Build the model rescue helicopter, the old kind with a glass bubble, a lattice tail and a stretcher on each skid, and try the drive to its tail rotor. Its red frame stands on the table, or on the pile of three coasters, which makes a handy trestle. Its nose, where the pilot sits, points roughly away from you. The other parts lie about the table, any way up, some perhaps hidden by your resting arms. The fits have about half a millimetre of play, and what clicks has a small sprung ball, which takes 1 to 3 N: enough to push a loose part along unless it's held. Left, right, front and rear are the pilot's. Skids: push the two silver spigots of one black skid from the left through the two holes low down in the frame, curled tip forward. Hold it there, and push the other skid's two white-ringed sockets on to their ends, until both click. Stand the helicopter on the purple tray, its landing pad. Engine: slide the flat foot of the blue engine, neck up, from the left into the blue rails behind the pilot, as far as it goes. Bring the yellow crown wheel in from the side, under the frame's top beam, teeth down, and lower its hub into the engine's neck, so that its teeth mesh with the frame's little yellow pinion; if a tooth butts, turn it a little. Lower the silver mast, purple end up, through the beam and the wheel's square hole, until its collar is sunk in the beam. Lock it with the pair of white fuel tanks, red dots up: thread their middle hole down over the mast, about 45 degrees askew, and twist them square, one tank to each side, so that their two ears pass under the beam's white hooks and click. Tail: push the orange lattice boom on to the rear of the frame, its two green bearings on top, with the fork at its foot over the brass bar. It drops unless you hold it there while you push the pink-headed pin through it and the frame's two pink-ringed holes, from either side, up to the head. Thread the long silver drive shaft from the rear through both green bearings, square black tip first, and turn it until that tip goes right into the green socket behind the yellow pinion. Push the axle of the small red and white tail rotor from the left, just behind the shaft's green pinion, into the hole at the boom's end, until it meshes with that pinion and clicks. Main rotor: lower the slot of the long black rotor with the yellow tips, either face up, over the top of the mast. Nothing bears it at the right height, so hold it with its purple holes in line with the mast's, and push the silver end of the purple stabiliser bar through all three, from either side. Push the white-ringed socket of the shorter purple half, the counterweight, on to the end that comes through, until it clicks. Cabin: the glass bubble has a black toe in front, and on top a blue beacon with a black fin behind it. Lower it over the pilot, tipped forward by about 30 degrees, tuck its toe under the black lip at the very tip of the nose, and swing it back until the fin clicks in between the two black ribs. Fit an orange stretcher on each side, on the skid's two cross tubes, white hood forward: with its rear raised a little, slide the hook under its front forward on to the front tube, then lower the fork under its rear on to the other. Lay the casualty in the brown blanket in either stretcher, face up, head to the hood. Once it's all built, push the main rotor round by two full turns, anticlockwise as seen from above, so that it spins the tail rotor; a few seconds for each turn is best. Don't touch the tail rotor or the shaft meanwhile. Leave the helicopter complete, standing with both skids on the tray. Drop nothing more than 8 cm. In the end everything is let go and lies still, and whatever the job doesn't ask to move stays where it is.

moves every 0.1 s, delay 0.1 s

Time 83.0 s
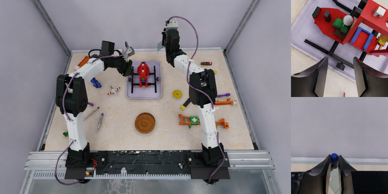C560 R524665455494510599600502506014 L471689405573558536549492413048

R449484497489470507490 L503468510511499499500
R449486484488469507490 L503475508508500499500
R448491476487469507490 L503486505505500499500
R459499478489476506490 L501498503
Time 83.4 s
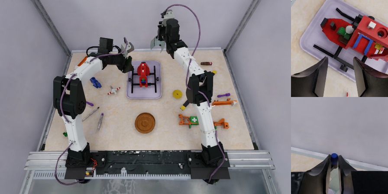C560 R512658456470517594595509529014 L472680407573554542550499414048

R460500473489477506490 L500506500
R459499467488476506490 L500507498
R463496470491479506490 L500507498
R463488467493479507490 L500507498
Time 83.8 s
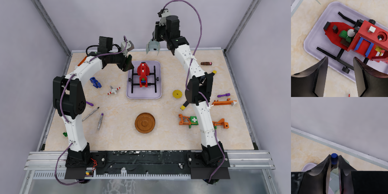C560 R504658450452526584588517545014 L472679408573553543551501414048

R463487462492478507490 L500507498
R466485464494481507490 L500507498
R466477462497483507490 L500507498
R466469461501486506490 L500507498
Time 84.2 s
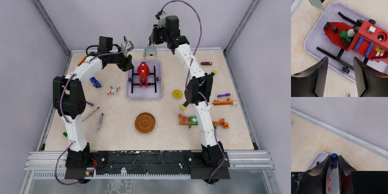C560 R499662442440534572580526554014 L472679408573553543551501414048

R471463467504488506490 L500506498
R471451471508490507490 L500506498
R474449475510491507490 L500506498
R479458479509492506490 L500506498
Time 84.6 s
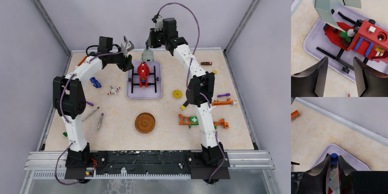C560 R494662435436537567576529557014 L472679408573553543551501414048

R480467481507493506490 L500505499
R480473485506493506490 L500503499
R483477488505494505490 L500503500
R484478491505494505490 L500503500
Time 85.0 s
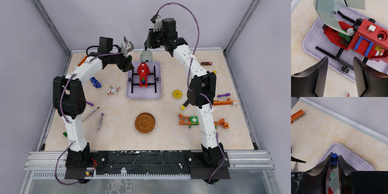C560 R493661432434536566575530559014 L472679408573553543551500414048

R486479493504495505490 L500503500
R486481494504495505490 L500503500
R487484496503495505490 L500502500
R488485496503495505490 L500502500
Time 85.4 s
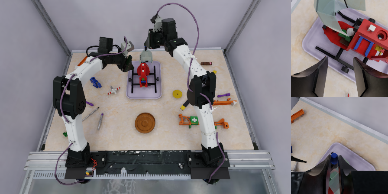C560 R493661432434536566575530559014 L472680408573553543551500414048

R487485496503495505490
R488487496503495504490
R488488496503495504490
R488488497503495504490
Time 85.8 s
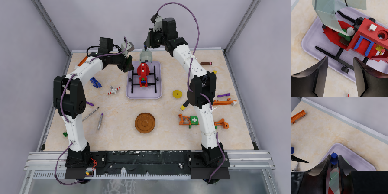C560 R492660432433536565575531559014 L472680408573554543551500414048

R488489496503495504490
R489490498503496504490
R491493498503497503490
R493494499503498502490
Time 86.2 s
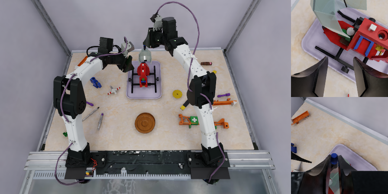C560 R491658431431534564572532561014 L472680408573554543551500414048

R495497499
R497500499
R499502499
R501504499
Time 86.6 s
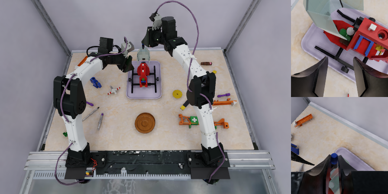C560 R489656432429530564570532564014 L472680408573554542551499414048

R502505499
R502504499
R502502499
R502498500
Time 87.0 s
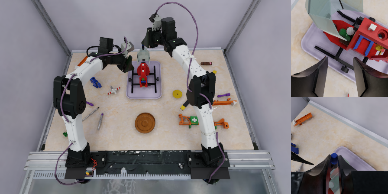C560 R489657431429531563570532563014 L472680408573554542551499414048

R502498500
R502497500
R501497500
R501501501499501500490
R499506502497500500490
R498510503496500500490
R498514504495500500490
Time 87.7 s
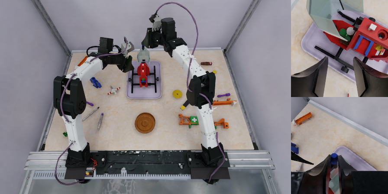C560 R489658431429532563570533563014 L472680408573554542551499414048

R497519504496500500490
R497523502496500500490
R497523500497500500490
R497524500497500500490
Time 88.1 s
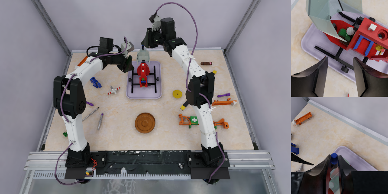C560 R489660432429533563571534562014 L472680408573554542551499414048

R497519500
R497507500
R496503500
R497499500
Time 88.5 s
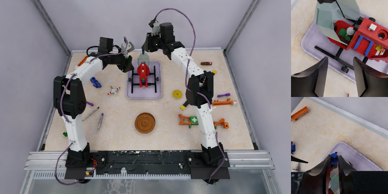C560 R489667432430535562571535561014 L472680408573554542551499414048

R497496499
R498496498
R498496498
R498496498
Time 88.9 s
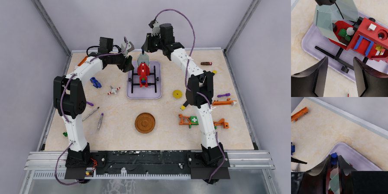C560 R488667432429534562571535561014 L472680408573554542551499414048

R498496498
R499496498
R499496498
R500496499
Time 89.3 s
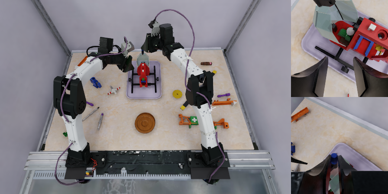C560 R488667432429534562571535562014 L472680408573554542551499414048

R501497499
R501497499
R501497500
R501497500
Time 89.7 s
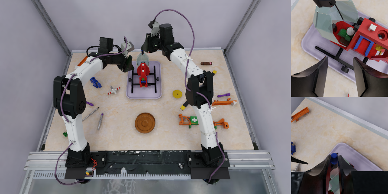C560 R488667431429534562570535562014 L472680408573554542551499414048

R501498500
R501498501
R501497501
R501497501
R501497501
R501497501
R502495500502500500490
R503494498503500499490
R503495499
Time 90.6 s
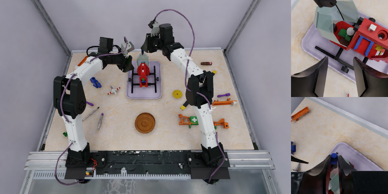C560 R488667431429534562571535562014 L472680408573554542551499414048

R503498499
R501503500
R501508501
R501510502
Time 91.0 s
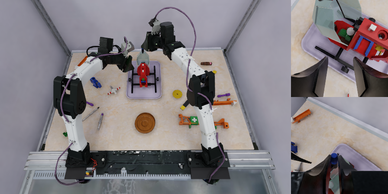C560 R488663431429533562571534562014 L472680408573554542551499414048

R501509502
R501508502
R501507502
R501506501
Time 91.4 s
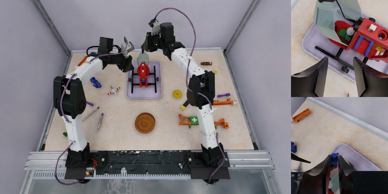C560 R488664430429533562571534562014 L472680408573554542551499414048

R500505501
R500504501
hold
hold
